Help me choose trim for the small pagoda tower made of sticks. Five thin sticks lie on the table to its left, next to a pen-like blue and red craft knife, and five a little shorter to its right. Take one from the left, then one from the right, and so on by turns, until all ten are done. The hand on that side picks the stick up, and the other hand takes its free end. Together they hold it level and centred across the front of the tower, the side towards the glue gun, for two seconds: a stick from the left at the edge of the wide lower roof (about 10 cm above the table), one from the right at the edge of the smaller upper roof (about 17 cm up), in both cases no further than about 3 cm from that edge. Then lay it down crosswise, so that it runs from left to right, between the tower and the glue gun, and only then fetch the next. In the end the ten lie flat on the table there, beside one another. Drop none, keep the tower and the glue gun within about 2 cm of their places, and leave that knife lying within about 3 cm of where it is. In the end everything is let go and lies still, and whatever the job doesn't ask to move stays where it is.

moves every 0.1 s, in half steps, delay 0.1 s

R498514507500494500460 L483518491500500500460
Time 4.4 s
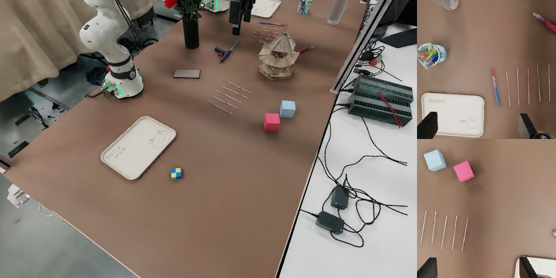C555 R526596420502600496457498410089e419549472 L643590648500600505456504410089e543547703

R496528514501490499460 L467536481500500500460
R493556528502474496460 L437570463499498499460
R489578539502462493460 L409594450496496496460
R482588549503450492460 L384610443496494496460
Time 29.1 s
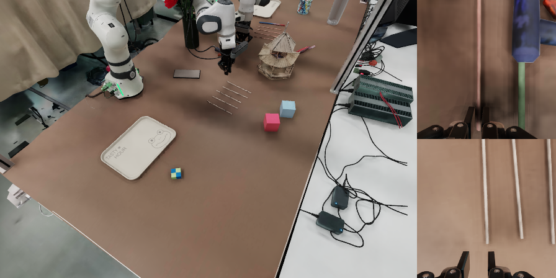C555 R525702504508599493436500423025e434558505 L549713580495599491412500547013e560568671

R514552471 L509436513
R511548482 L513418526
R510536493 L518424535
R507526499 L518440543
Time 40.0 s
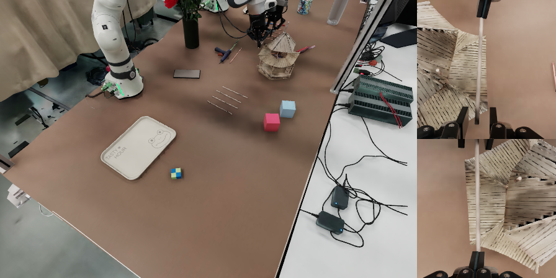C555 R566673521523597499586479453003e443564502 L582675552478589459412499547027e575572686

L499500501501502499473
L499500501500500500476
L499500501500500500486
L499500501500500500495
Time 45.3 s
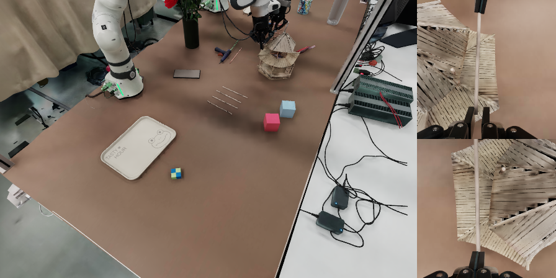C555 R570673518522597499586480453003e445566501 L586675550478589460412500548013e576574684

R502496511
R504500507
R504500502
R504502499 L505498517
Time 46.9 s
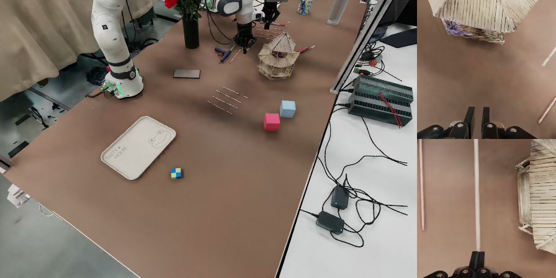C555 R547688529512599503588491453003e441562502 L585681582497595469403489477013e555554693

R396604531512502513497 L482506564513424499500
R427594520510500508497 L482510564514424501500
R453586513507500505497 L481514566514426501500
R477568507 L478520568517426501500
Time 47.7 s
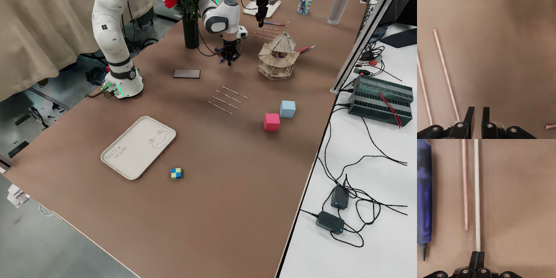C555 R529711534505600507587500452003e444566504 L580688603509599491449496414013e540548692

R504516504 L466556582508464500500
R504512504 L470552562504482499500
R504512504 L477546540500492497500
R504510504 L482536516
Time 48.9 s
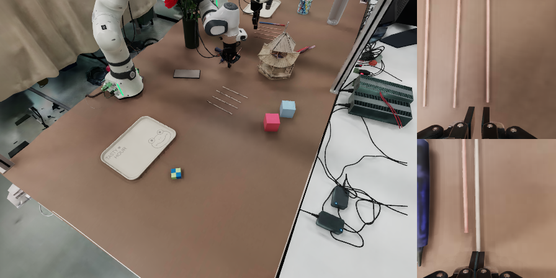C555 R529713535505599509588500452003e446567504 L576700617510599498468502405013e540549692

L492508491
L496504496
hold
hold
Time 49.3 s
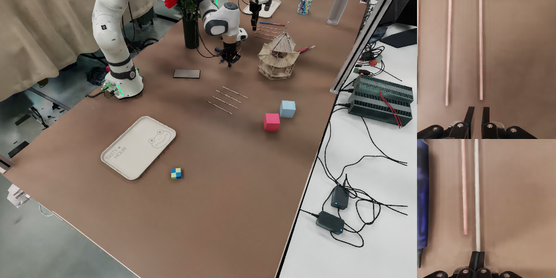C555 R530713535505599510588500452003e446567504 L574701616509600497467500405013e541549691

L504498499
hold
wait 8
R499500499500500500514 L509514498500500500513
R499500499500500500510 L520528493500500500513
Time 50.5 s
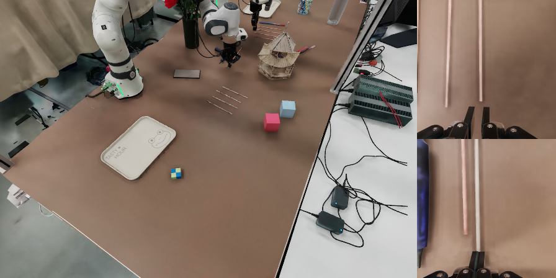C555 R530713535505599510588500452003e446567504 L575701616510599497467500406016e542550690

R497480497500500500509 L523544490500500500511
R499460496 L522558486
R492438488 L512558486
R484420479 L505554485
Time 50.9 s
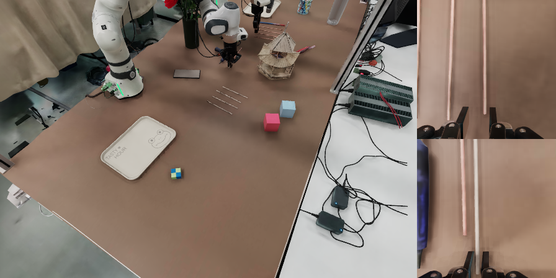C555 R531711535506599510588500452012e445566503 L579707616511599498467501406027e547552688

R480424475 L501542486
R473438470 L499532487
R472460474 L499520490
R471478480 L499514493
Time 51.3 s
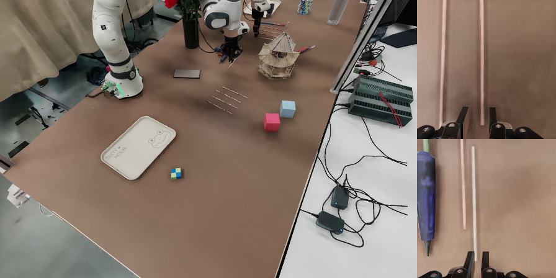C555 R531702534506599511587500451013e441562502 L579712616510599498467501406027e551555684

R475488485 L499510493
R478490488 L499508493
R481490488 L499506493
R484488488 L497506494
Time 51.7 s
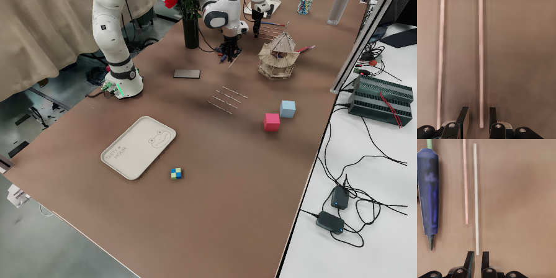C555 R530702533506599511587500451012e440561501 L579713615510599498467501405027e552556684

R485488489 L497506494
R489490491 L497506494
R495494494 L497506494
R497498497 L499504496
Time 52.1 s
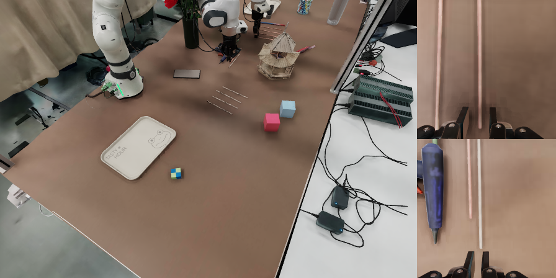C555 R528701532505599510588500452013e439560500 L579713615510599497467501406027e552556683

hold
R501504501
R503504500
R504502502
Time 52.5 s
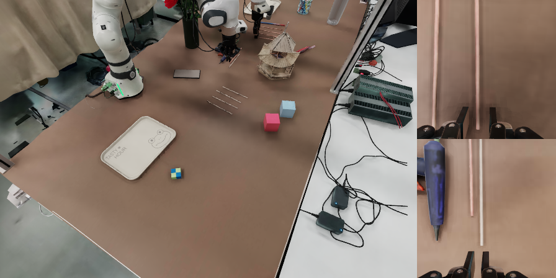C555 R528700531505599510588500452013e438560500 L579713614509600497467500406027e552557683

R504502502
R504502502
R504502502
R504502502
R504502502
R504502502
R504502502
R504502502
R504502502
R504502502
R503504503
R501504501
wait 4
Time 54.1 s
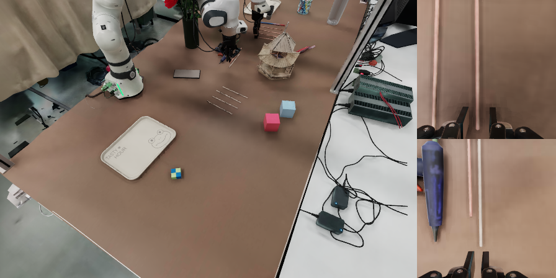C555 R528701532505599510588500452013e439560500 L579713614509600497467500406027e552557683

hold
R499496499501500499514 L500500503500500500474
R499492496501500499514 L500500503500500500473
R499486493503500497511 L500500503500498500477
R501480489 L500500503500498500486
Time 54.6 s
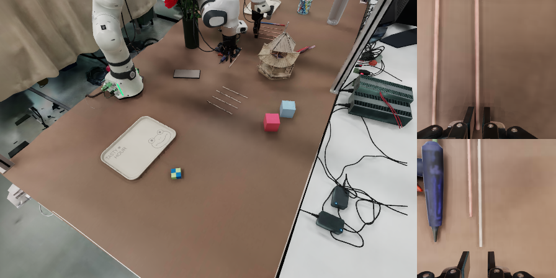C555 R528701532505599510588500452025e439560500 L579713615509600497467500406010e552557683

R505472485507500496500 L491480502500502500495
R508466482510500493500 L484460501500506500500
R512460481515498492500 L475440493502528496500
R517458482516498491500 L471426491505550493500
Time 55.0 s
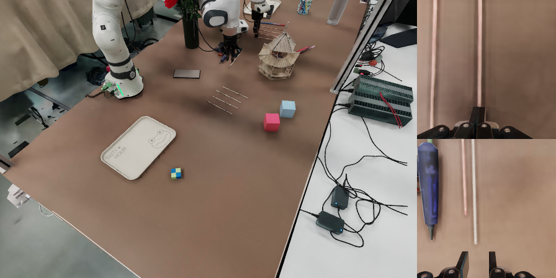C555 R530698529506599511587500451026e438559499 L578711612510599495464499407003e550555684

R519456483520498490500 L472428490508566490497
R525456483523496487500 L477434489509572489497
R528456483525496486500 L481448488509576489497
R532456482523496484500 L484458485510578491497
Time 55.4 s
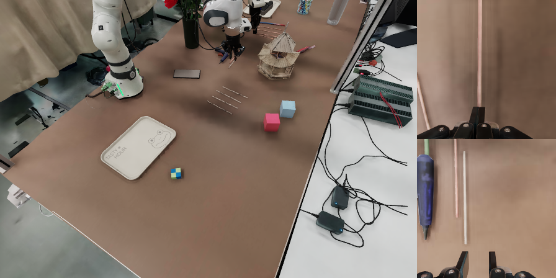C555 R535694527510597521587501451026e437558494 L574701607513599492434503425003e545552687

R536458484523498484500 L487466482512578489497
R539458486525498483500 L488470478512578489497
R540462488523498484500 L492472473509578489497
R542464487521498484500 L496474466509580489497
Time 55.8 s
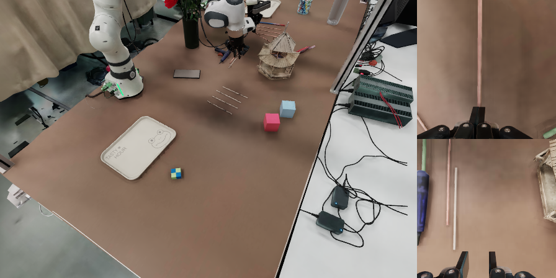C555 R540689524515594530587502451026e437557491 L571698603515598489413508452003e543550689

R542468489518498487500 L499476463511580488497
R539472492516496488500 L501478459511580488497
R536478495513496491500 L500480455509580489497
R533484497512496492500 L500484449509580489497
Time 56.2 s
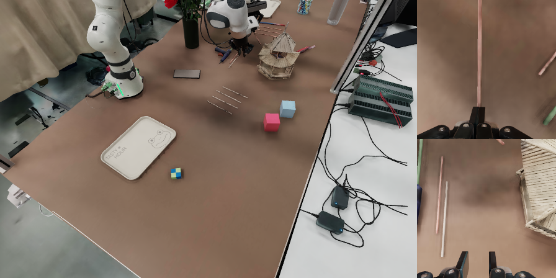C555 R546684522521590537587500451026e438558487 L570693596516597485401516495003e543550689

R530488500510496493500 L502490442510580491497
R528492501507496496500 L501492435510580491497
R524494503506496497500 L502492404509566495497
R524494503506496497500 L507492376509550498497
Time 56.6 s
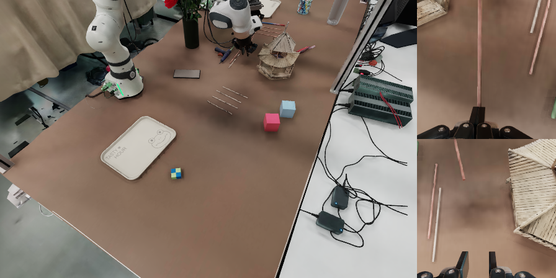C555 R550683521523589539587499451026e439558486 L569690589517597481407522529003e545552687

R520498501504496499500 L514496363507532502497
R518500500 L519502359506518503497
R514504498 L520510385505510506497
R511506498 L523516409505506506497
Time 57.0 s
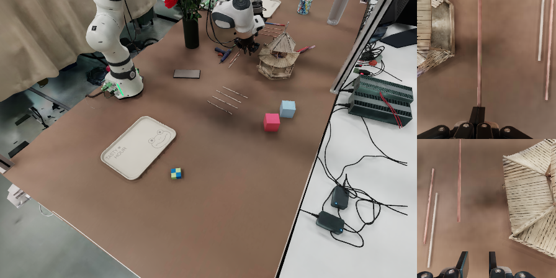C555 R553683522523589540587500451026e441560486 L571686569516597479413524544003e552558681

R510520505 L525518438507504505497
R512534511 L524518455506504503497
R512540516 L517514471506504500497
R515542519 L511512482506504500497
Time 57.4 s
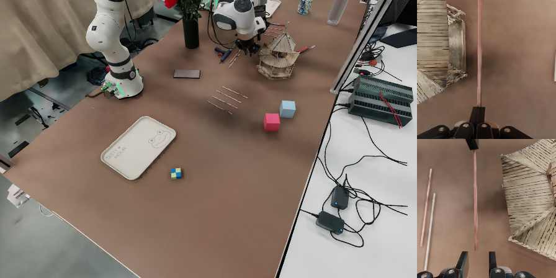C555 R554686523522589541587501451026e443562486 L574688561514597479413522544003e557563676

R516534515 L508508490506504500497
R518526511 L506506495506504500497
R515514505500498494500 L507506499506502500497
R513506502500498494500 L507506499506502500497
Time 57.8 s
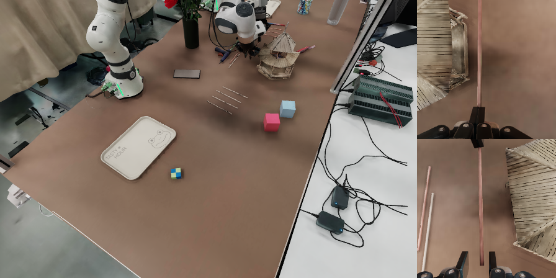C555 R555691525521589541587502451026e446565486 L574688561514597480413522545003e557564675

R510500499500498494500 L506506497
R509498498500498494500 L502506496
R507500499500498494500 L500504497
R504500499
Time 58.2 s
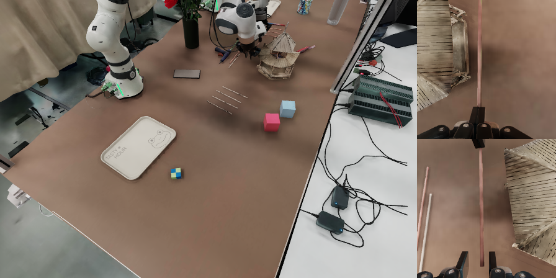C555 R555691525521589541588502452026e447565486 L575689560514597481414522546003e558565674

hold
hold
L497498503
L497498503
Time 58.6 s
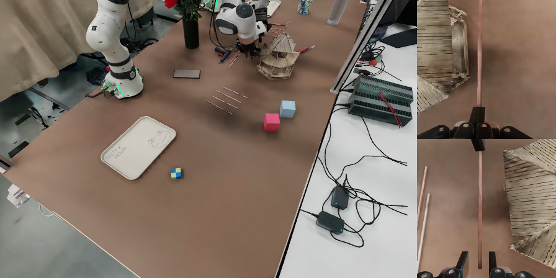C555 R556691525522588542588500452026e447566486 L575689560514597481414521546003e558565674

L497498503
hold
hold
L500498503
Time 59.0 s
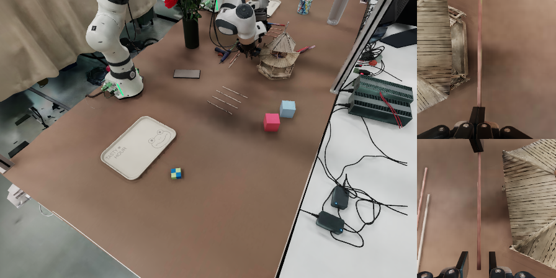C555 R556691525522588542588500452026e447566486 L575689560514597481414521546003e558565674

L500498503
L500498503
L501498504
L501498504
L500498503
L501498504
L501498504
L500498503
L501498504
L500498503
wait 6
R501498499500500500473
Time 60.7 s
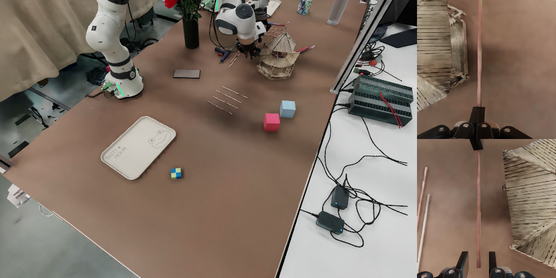C555 R556691525522588542588500452026e447566486 L574689561514597482414521546003e558565674

R501498499500500500473
R501500499500500500476
R501500499500500500486
R507500496500500500495 L506500497
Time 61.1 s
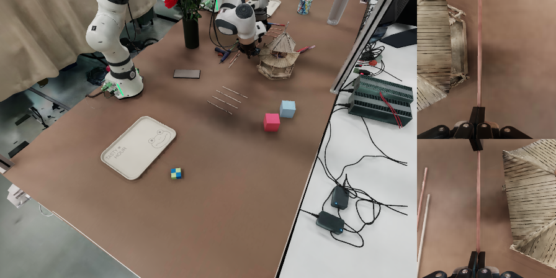C555 R556691525523588542588500452004e447565486 L574689561514597482414521546003e558565674

R510500493 L510500493
R518500490 L518500490
R525500486 L525500486
R529502485 L528500486
R528504486 L526504484
R522508488 L519508488
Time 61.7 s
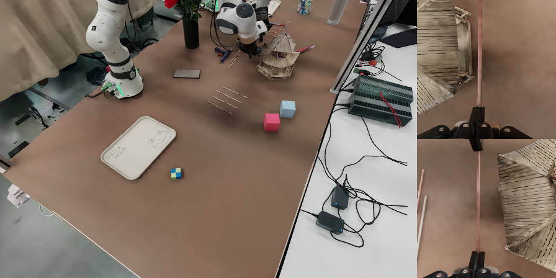C555 R558690524524588542587499451004e447566486 L577687559515597481414522546003e558565674

R516512491 L515510492
R513514491 L510512493
R512514492 L509514492
R510514491 L509512492
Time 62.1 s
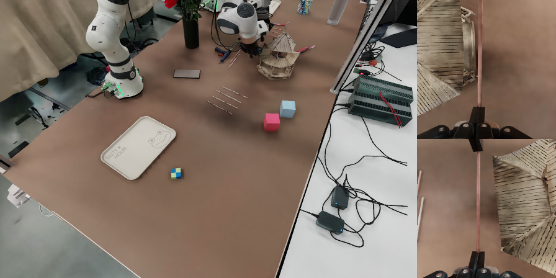C555 R559690524524587542588499452004e448566486 L578687559515597481414522546003e558565674

R508512490 L506512492
R503510492 L503510492
R500508494 L502508493
R499504496 L502504496
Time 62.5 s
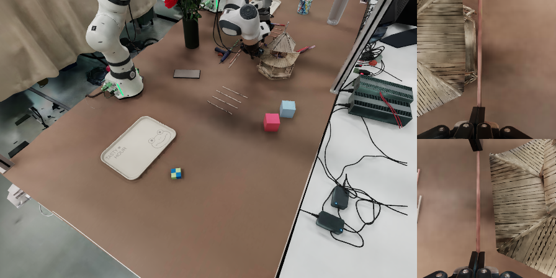C555 R560691523523588542588500453004e449568485 L579689559514597481413521545003e559566673

hold
R497496500
R497496503 L499496501
R497496503
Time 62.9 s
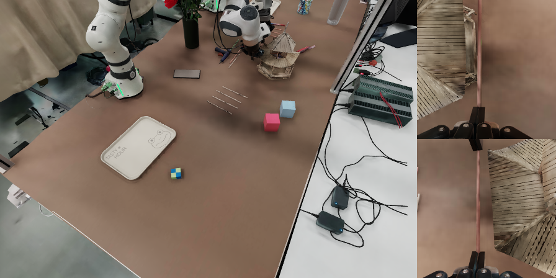C555 R561692523522588542588500452004e450568485 L579689558514597481414521546003e560567673

R497496503
R497496503
R497496503
R497496503
R497496503
R497496503
R497496503
R497496503
R497496503
R499496501
R499496501
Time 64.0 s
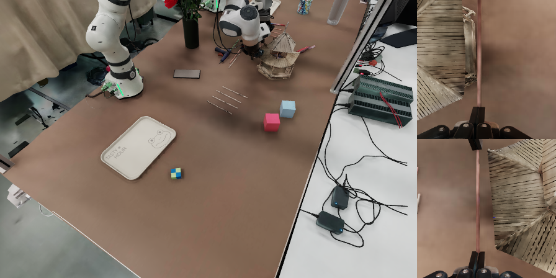C555 R560692523522588542588501452004e450568485 L578689558514597482414521546003e560567673

hold
hold
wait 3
R501500501500500500514
R501500501499500499509
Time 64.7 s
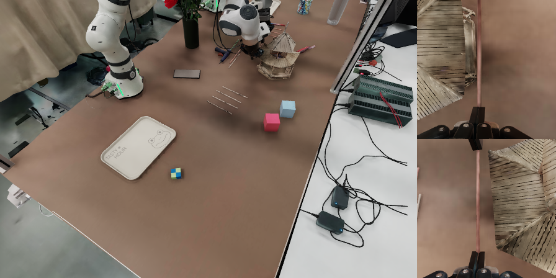C555 R560691523522588542588501452004e449567485 L578689558514597482414521546003e560567673

R501500501499500499509
hold
L500498494
L499498493
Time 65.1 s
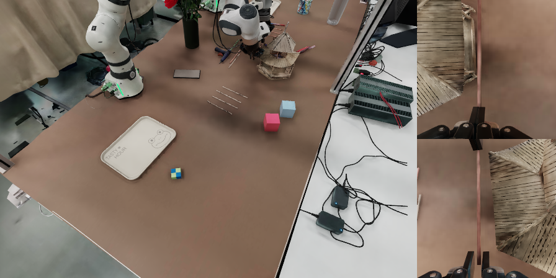C555 R560691523523588542588500452013e449567485 L579689559514597482414521546003e560567673

L497498494
L497498494
L497498494
L499500496
R485498481 L499500496
R471494464
R452492446500522506500
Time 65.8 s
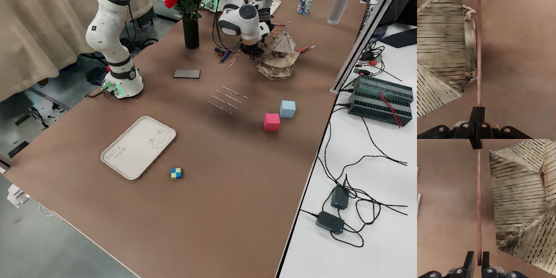C555 R559691522523588541587500452013e448566485 L579689559514597482414521546003e560567673

R438486434499542511500
R434484438498560515500 L482506510
R432484448498570518500 L465510524501500501497
R434486460498574518500 L435530553507500510497
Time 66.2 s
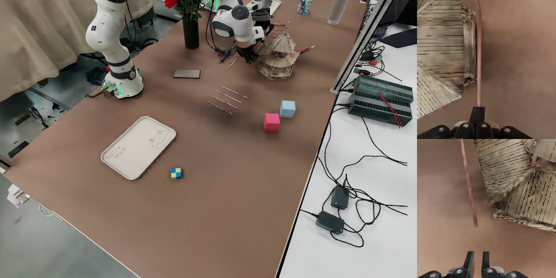C555 R552691512527591533572504431013e443561486 L577689559513597481414521546003e559566673

R437488466498576518500 L411544577512500519497
R441492467498576518500 L400564590514500528497
R442494466496576520500 L400578595517500533497
R444496467496576520500 L425580578513500526497
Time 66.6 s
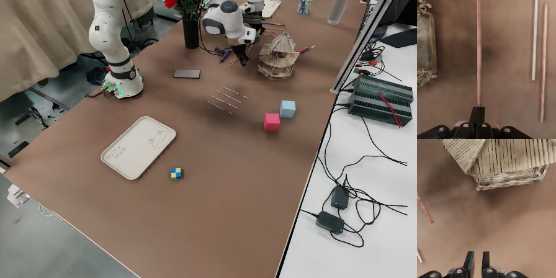C555 R543690507528594521540508409013e436557490 L563698570504599488412509546003e559566674

R446498467496576520500 L443578556507502520497
R446500470498576518500 L463566531502502514497
R446502470498576518500 L478558514499502511497
R444504467496576520500 L490546504498500507497
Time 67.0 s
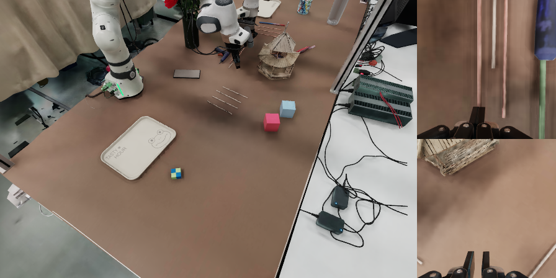C555 R536690502525597508500508400013e431554494 L556708578497600492412501547003e561567674

R441506467496576520500 L494536497
R435510467497576521500 L495528494
R431512465497576521500 L496522493
R427522464497564521500 L498518491
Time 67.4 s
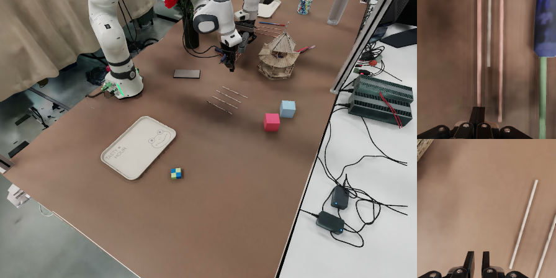C555 R527693497518598497461505408013e428553497 L555711579496600492412500547003e563569673

R427528464498552518500 L499516493
R438534470498532513500 L500514492
R450536478500518508500 L500512492
R470530487500508506500 L498512491
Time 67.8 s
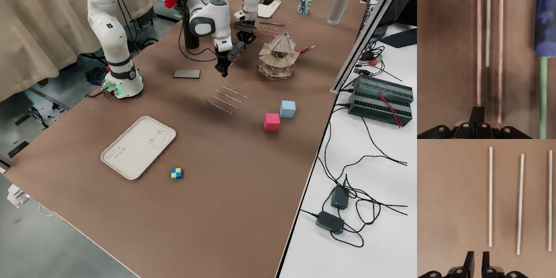C555 R519697493510599494443501418013e427552497 L555712579496600492412500547003e563570672

R488526492 L498512491
R500518494 L498510491
R507512496 L500508492
R509510498 L502504493
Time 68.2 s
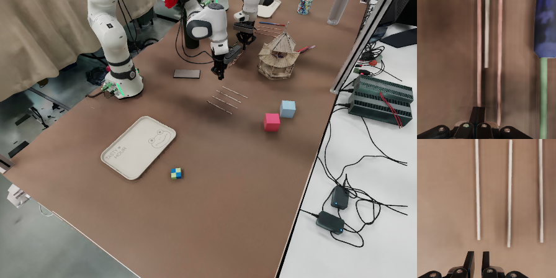C555 R515700492509599493442500419013e427552497 L555713578495600491412500547003e563570672

R510508499 L503502494
R510508499
R510508499
R511506498
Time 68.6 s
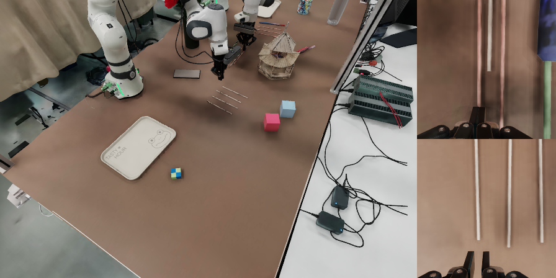C555 R515701492509599494441500419013e428553497 L555713577495599491412500547003e564571671

R511504498
R510502499
R507500499
hold
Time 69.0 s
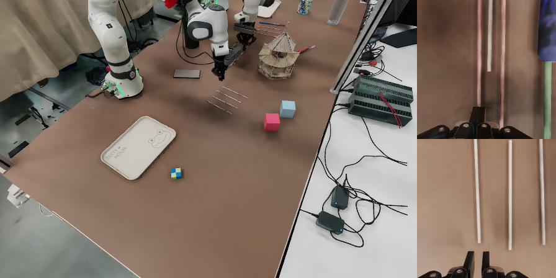C555 R516701492509599493441500420013e429553498 L555713577495599491412500547003e564571671

hold
hold
hold
hold
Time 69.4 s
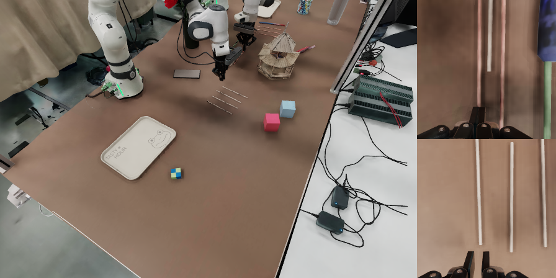C555 R516701492509599493441500419013e429553498 L555713577495599491412500547003e564571671

hold
hold
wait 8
R509512495500500500513 L500498503501502499514
R518526487500500500513 L500498503501502499510
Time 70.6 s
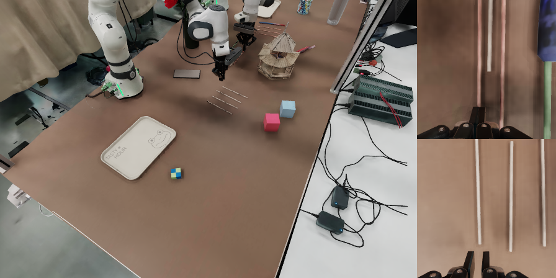C555 R516701492508599494441500419014e430554498 L555713577495599491412500547004e564571671

R523542484499500499511 L501478504501500499510
R529558482 L503458506501500499507
R528560486 L506436513
R526558490 L506420522
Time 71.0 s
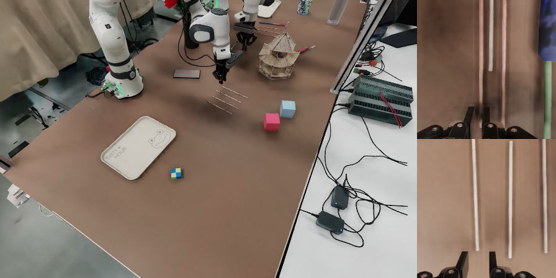C555 R517706490507600495441500419027e433556498 L556710577496600491412501547014e563569673

R522546494 L507428529
R519536497 L507444534
R516526497 L501468531
R514520498 L496482525
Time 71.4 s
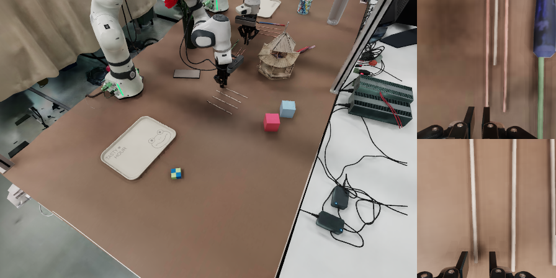C555 R518711489507600494441499419027e438559500 L558702579498600491412502547014e561565677

R513516496 L492492518
R513514496 L491494514
R513514496 L492492510
R513514496 L492492510
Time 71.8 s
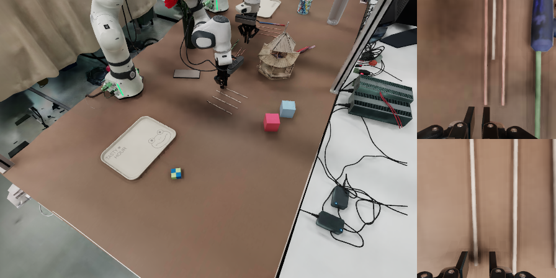C555 R519712489507600494441499419027e439560500 L558701580497600491412501547014e560563678

R511512498 L497492508
R511512498 L498494507
R511512498 L500496503
R511512498
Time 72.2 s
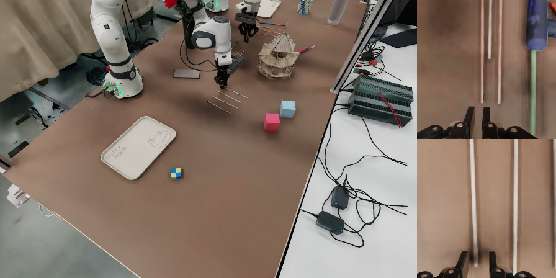C555 R519712489507600494441499419027e439560500 L557701581496600492412500547014e560563679

R509510498
R506508497
R504504499
hold
